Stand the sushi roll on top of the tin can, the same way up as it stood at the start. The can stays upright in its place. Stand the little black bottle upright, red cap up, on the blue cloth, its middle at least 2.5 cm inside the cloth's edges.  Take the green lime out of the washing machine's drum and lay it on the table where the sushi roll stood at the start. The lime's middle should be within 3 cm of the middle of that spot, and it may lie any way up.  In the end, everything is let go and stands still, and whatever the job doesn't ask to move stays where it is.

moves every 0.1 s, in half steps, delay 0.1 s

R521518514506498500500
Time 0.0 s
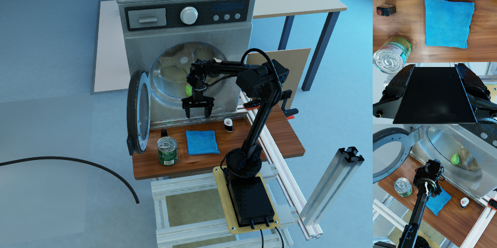C546 R511663421497599484401495488050

R543534529511500500500
R535526520507504499500
R539528521506504500500
R547536533511500500500
R554540532510504499500
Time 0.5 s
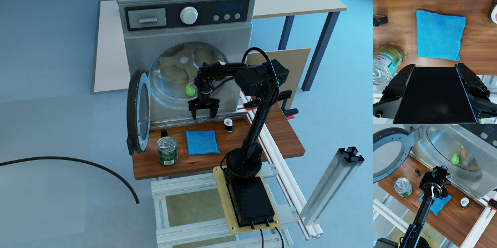C546 R518670426496600493401495484050

R555540533513504499500
R558544533513502499500
R561544533513502499500
R542528519507504499500
R540526517507506499500
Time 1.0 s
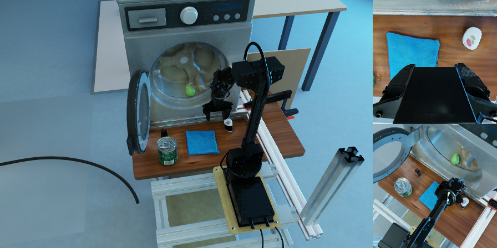C546 R530679434496600503402496483050

R542530524510502499500
R543532520507504499500
R536528516507502499500
R525516509
R522514507504504499500
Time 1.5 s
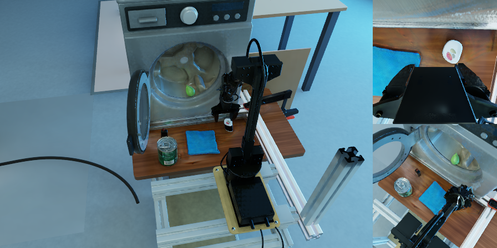C546 R537685439496599510402498481050

R522514509506504500500
R522514507503504500500
R520512506504504499500
R517510506
R515510505503502500500
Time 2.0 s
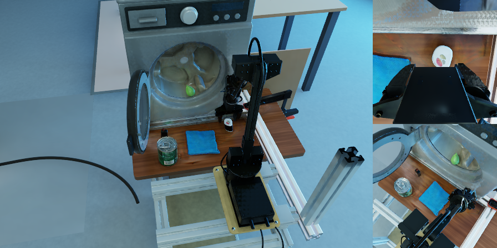C546 R540687441497599515402500481050

R518510505
R515508505503504500500
R511506503
R507502502
R506502500
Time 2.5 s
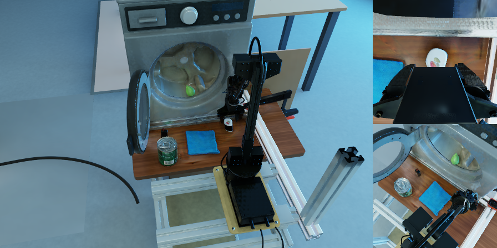C546 R541689442497599516402500481050

R506502500
R506502500
R504502499
hold
hold
hold
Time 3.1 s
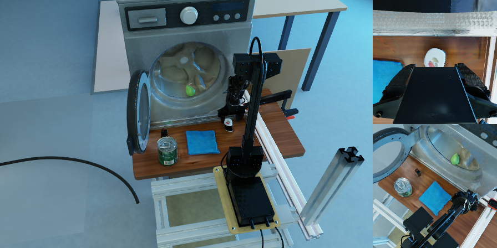C546 R542689442497599517402500482050

R503514509503500500500
R502530517
R501540513
R500540511
R500530511
R500520508
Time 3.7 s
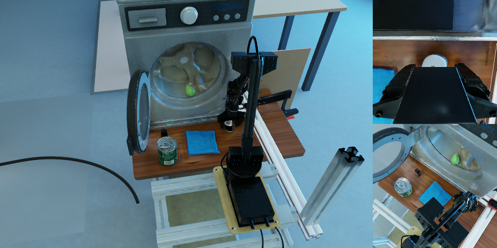C546 R542698443497599516402500482050

R500508508503500500460
R500502508503500500460
R500498508503500500465
R498498507501500499471
R498498507501500499472
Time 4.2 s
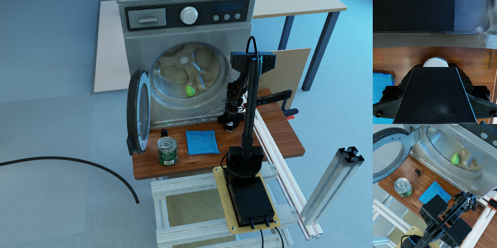C546 R542699444497599516401500483029

R498498507503500500472
R500498506
R498486504
R500476503
R492460491497498500490
R484448482
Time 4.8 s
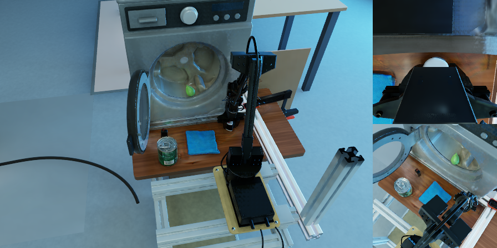C546 R542697443497599515401500484028

R489462491
R493482495
R497496491
R497496491
R497496491
R497496491
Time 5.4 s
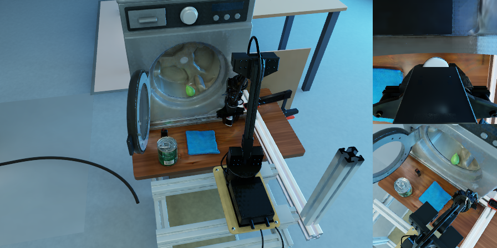C546 R541692444497598518401500483027

R499498496
hold
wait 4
R481492488497486500490
R460484477496476498490
R443478471499470499490
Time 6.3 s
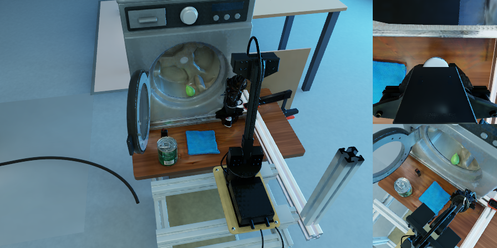C546 R538690441496599515403500476027

R438476468499468499490
R447480473497474500490
R447480473499476501490
R442478467500476503490
R436478464500474503490
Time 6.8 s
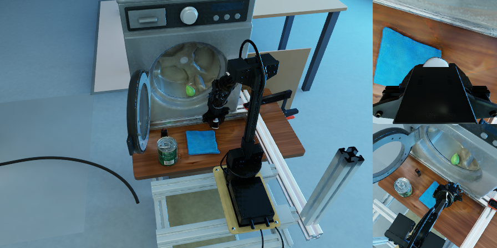C546 R524685433494599512411500453027

R458486476500484503490
R458486476499484501490
R449480468499480501490
R436476464501474504490
R454482477501482504490
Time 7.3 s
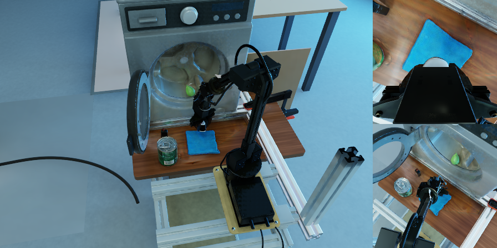C546 R512681425491599509421499438027

R454484477503482503490
R445482470503480503490
R433476464503472503490
R451482477503480503490
R451484477504482504490
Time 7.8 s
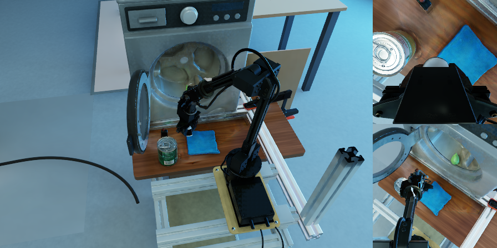C546 R501677417489599507433498426027

R443484468504478502490
R439484467506474503490
R446492471504478504490
R454498477503482503490
R461498482504486502490
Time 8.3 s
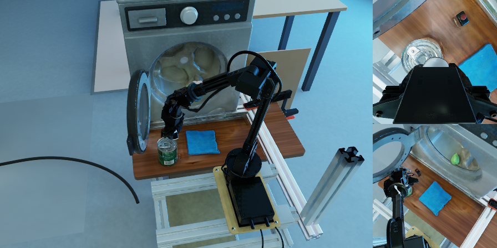C546 R489674410485598509446499416027

R472502488504490502490
R486512494
R494518500500498500490
R499520501
R500520500
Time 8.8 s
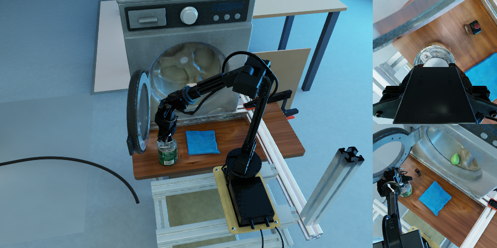C546 R486675408484598510450500413027

R500516500499500499490
R499516501
R497516503
R497514503
R499512501
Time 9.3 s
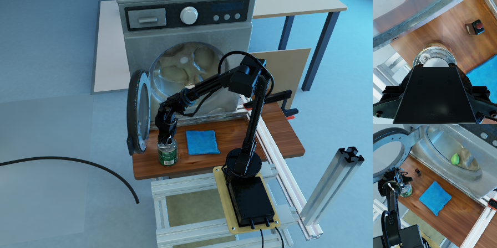C546 R486678408485598509450501413027

R499510501500500500523
R499508501500500500523
R499506501500500500519
R496506501
R499506501
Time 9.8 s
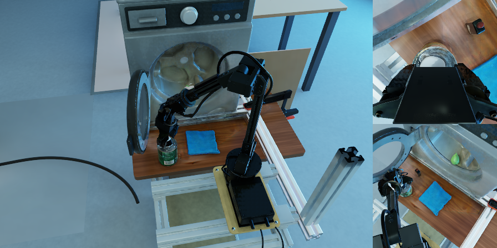C546 R486678408486599509450501413049

R499506501
hold
hold
hold
hold
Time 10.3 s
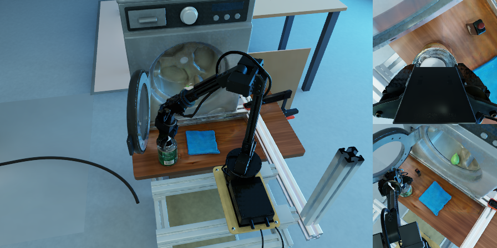C546 R486679408485599509450501413049

hold
R499478501500500503500
R499458501
R503438497
R506422497
R504438519501496504489
R501460540500492503489
R501484559500490503494
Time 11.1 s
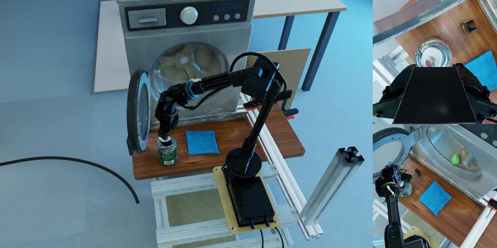C546 R488667410486599509456502410039

R497500571501488504500
R495522571500488503500
R495538565499486501500
R497528547499492501500
R497532535499494501500
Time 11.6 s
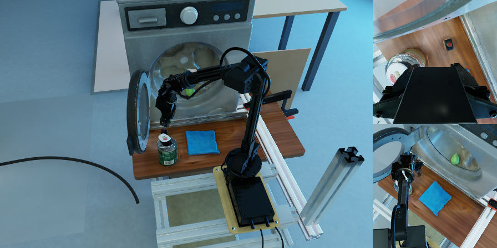C546 R487672423484599506470501405039

R492534529501490501500
R495536527499492499500
R496528523499494501500
R495522518500498503500
R495516515500498503500
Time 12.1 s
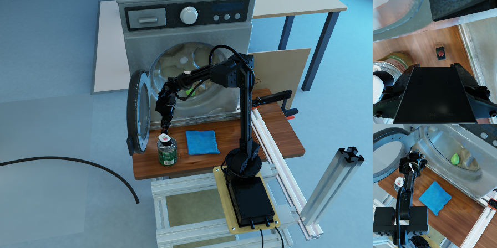C546 R485680428484599504479501402039

R495514513499498501500
R495512513501498501500
R494512511
R495510510501498501500
R497510511
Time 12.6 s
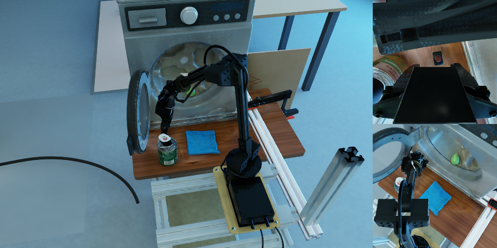C546 R485684429484599504483501401039

R495506510
R497500508
R498498507
R497496508
R498496507
R498496507
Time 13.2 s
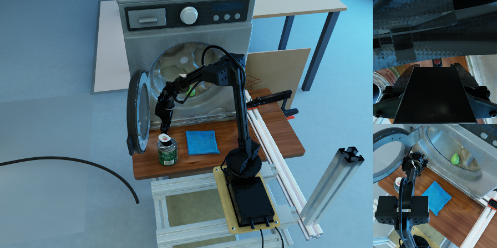C546 R484685430484599504483501401039

R498498504
hold
hold
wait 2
R494520500500498500500
R489540497
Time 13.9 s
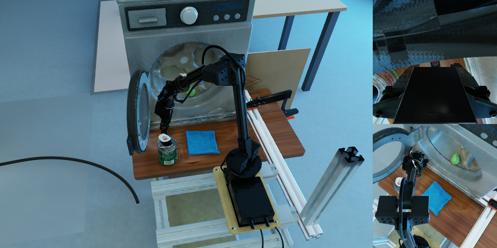C546 R483685431482598505483502401039

R490552495
R490552495
R493542495
R495530494
R495514494499496499461
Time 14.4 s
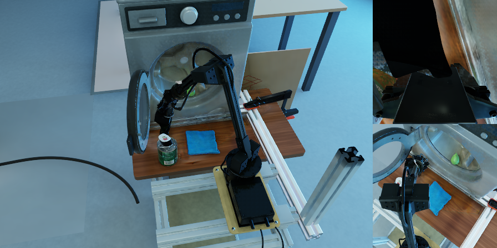C546 R483696432483598504481501402039

R494504497500496500461
R494500497500498500477
R497502494500498500486
R496500496500498500487
R496500496500498500487
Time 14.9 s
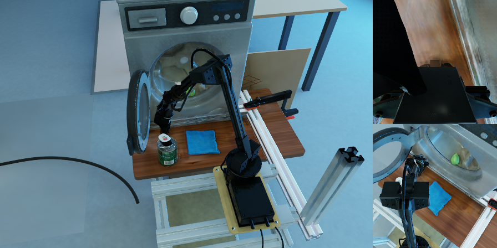C546 R482697432483598504483501402014

R499488496
R502476496
R513460496499500499490
R524450494497502497490
R517462501
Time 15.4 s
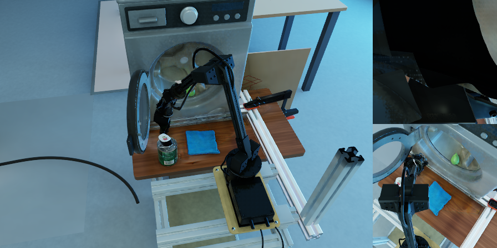C546 R482691431483598503483500401014

R511486498
R510498499
R510498499
R510498499
R510498499
R507498499
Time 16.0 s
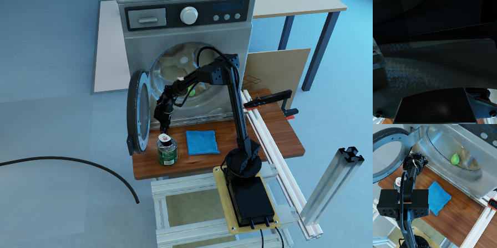C546 R483690430483598503483500401014

R503498500
hold
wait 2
R524494499499508501490
R548488499497518503490
R565488500500522503490
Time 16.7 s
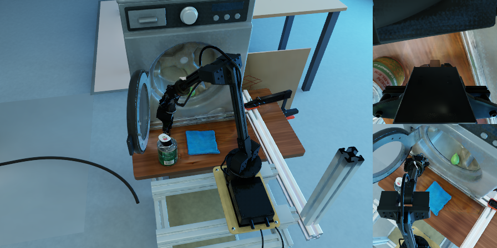C546 R489689430484599503478499402014

R570494496500522503490
R558498495501520504490
R558500495503520503490
R564504493504522502490
R560504491504520502490
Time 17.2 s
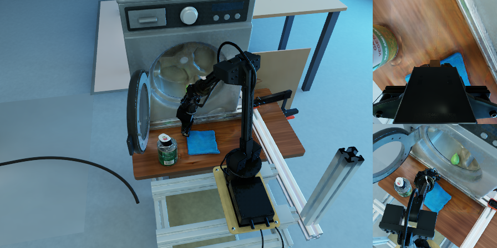C546 R506689427485599504461498408014

R551508493506516500490
R541510497506514500490
R533510497503512500490
R524506499504510502490
R513512502
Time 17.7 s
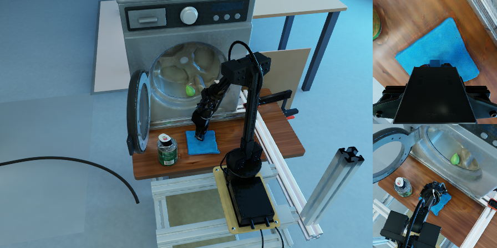C546 R516691425486599507451500413014

R504516502501500501490
R500518500
R501518501
R500514503
R499514501
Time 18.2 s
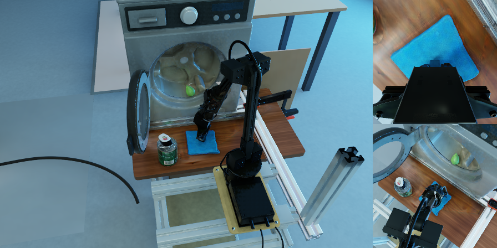C546 R516693425485598509451500413014

R500514503
R499514501
R500512500
R500508500500500497522
R500506500500500497522
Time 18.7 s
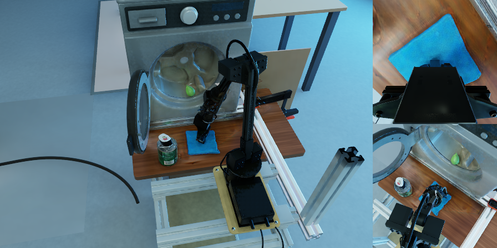C546 R516695425485598509450500414019

R499504501500500500517
R499504501
R499504501
R499504501
hold
